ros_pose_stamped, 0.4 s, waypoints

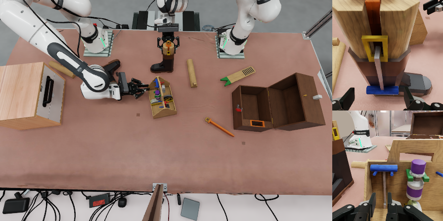R 409 -94 123, -28 90 -35, 96 28 -3, 24. L 145 38 119, 66 5 -75, 6 -100 -1, 83. Camera 836 32 936, -32 -1 -95, -2 100 0
right_pose: {position: {x: 0.4086, y: -0.0943, z: 0.1231}, orientation: {x: -0.497, y: -0.653, z: -0.333, w: 0.465}}
right_gripper: {position: 0.0236}
left_pose: {position: {x: 0.1449, y: 0.0376, z: 0.1192}, orientation: {x: -0.935, y: -0.026, z: -0.353, w: 0.015}}
left_gripper: {position: 0.0826}

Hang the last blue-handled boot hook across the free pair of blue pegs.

right_pose: {position: {x: 0.4085, y: -0.0942, z: 0.1231}, orientation: {x: -0.497, y: -0.653, z: -0.333, w: 0.465}}
right_gripper: {position: 0.0241}
left_pose: {position: {x: 0.1534, y: 0.0343, z: 0.1026}, orientation: {x: -0.940, y: -0.022, z: -0.341, w: 0.009}}
left_gripper: {position: 0.0821}
